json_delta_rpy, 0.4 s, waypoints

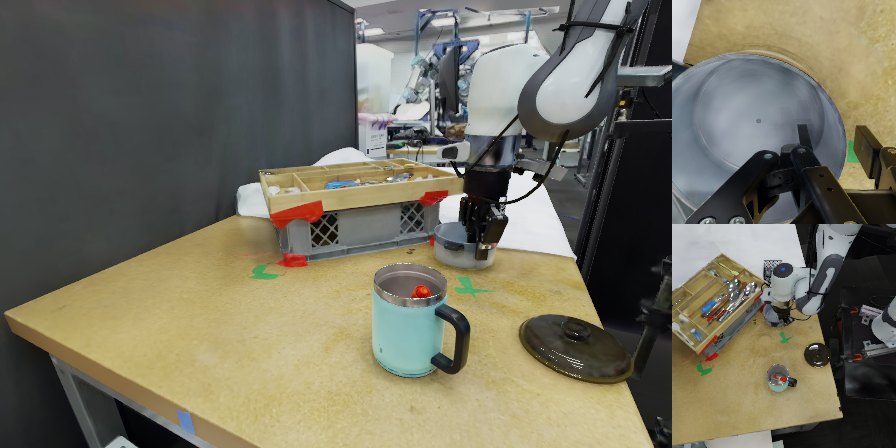R 481 -29 45, 1 0 -100, -64 76 0, 38. Camera 326 580 313, 60 -72 -34, -78 -63 -4

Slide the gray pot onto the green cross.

{"arm": {"grip": 0.00}}
